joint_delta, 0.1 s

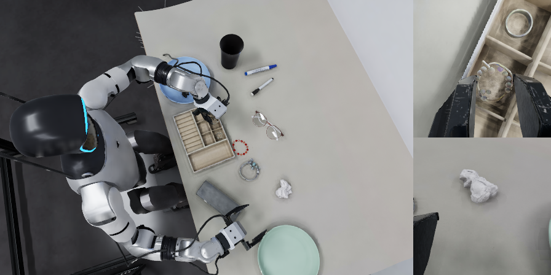R joints -9 -35 -16 16 19 6 39, 373 -282 88, 94 29 -21, 32 -94 13, 83. L joints -59 43 -49 7 -36 64 -38, 342 71 41, 25 -44 -86, -86 -51 2, 24. Camera 241 -213 913, 7 25 -97, 97 -26 0

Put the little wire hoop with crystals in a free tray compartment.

L500498488509507490494515
